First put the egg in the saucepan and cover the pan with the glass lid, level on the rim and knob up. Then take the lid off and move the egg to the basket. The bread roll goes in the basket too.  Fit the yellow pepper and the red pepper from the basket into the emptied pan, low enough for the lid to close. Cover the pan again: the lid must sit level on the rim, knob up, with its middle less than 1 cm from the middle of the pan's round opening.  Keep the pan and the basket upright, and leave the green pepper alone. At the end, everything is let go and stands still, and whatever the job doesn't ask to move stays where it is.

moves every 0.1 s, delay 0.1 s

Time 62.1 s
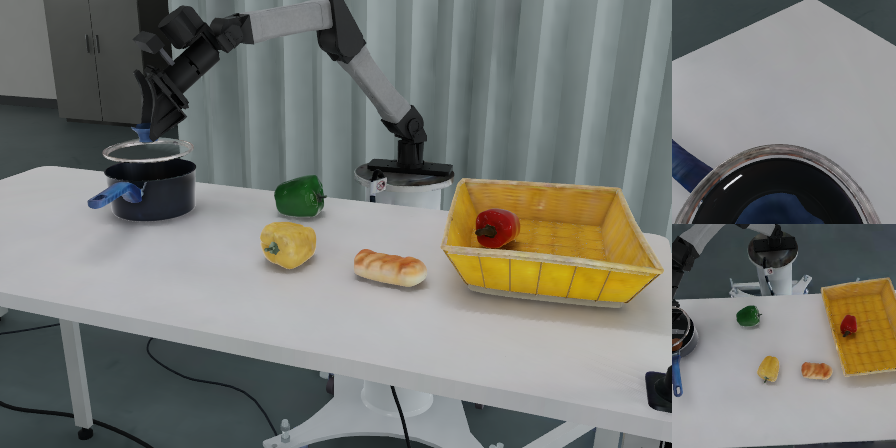C519 R411568578428557460451500587057

R499483498
R497492497
R496500497
R495501496
R493499495
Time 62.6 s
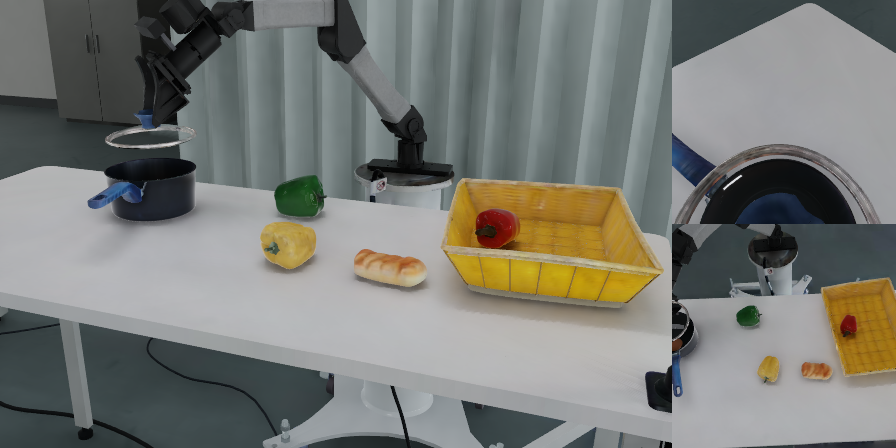C519 R413563579429559461451500587057

R492498494498500503490
R492497494498500503490
R493496495498500503490
R494494496498500503490
R496493497498500503490
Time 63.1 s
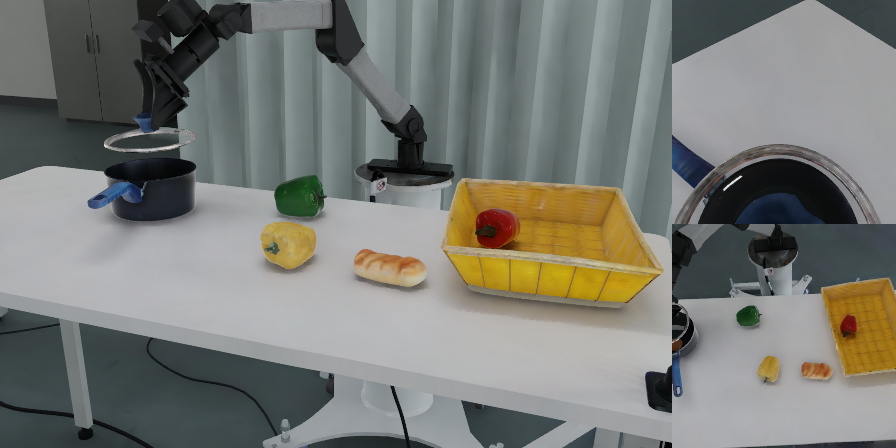C519 R412564579429559461451500587057

R496493497498500503490
R497495498
R499497499
hold
hold
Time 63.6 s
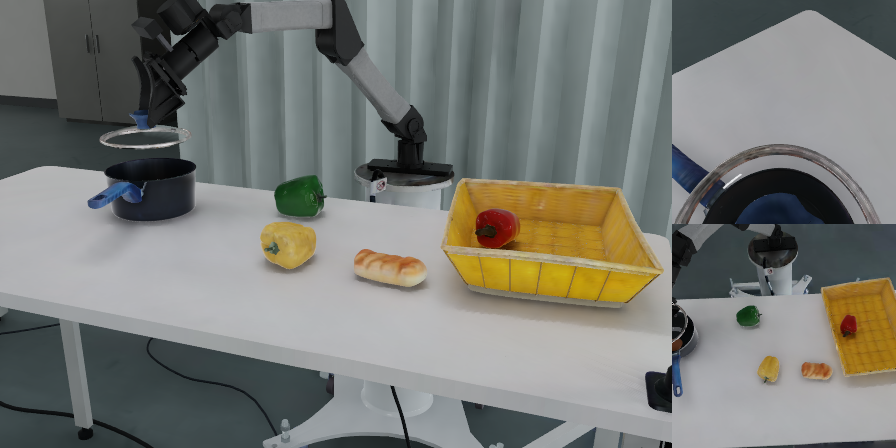C519 R410563578428556460452500587057

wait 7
R510497488500497500490
R519495476501494500490
R519494477501494500490
R526491470500492500490
R530488469500491500490
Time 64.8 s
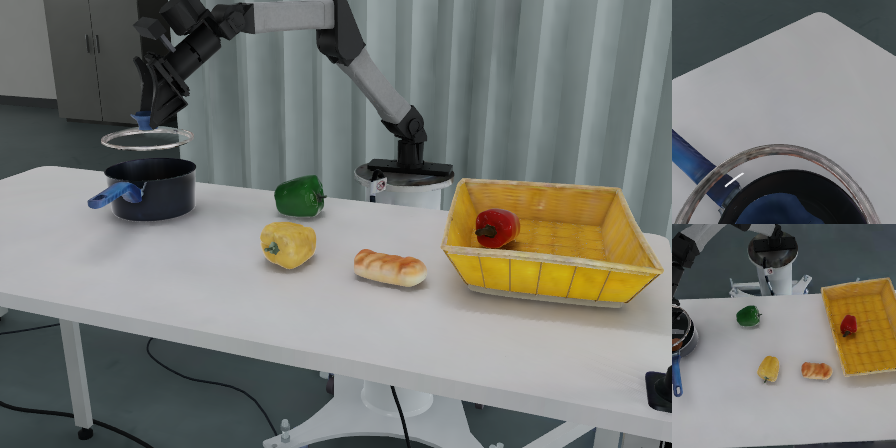C519 R413562573429556458448500586057

R533485470500491500490
R536484469500491500490
R539482469500491500490
R540480470501490500490
R532480482501493500490
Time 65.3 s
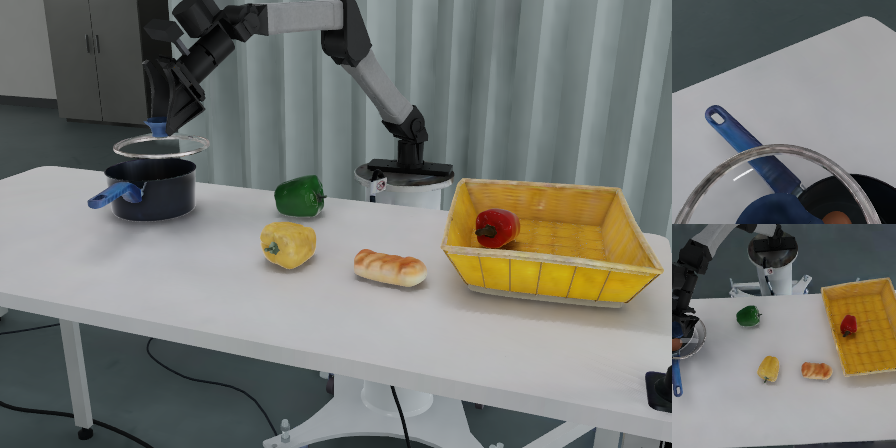C519 R425562556435556449438500578057

R530481483500493500490
R529482480500493500490
R531483475499492501490
R525482482499494501490
R524491476499493501490
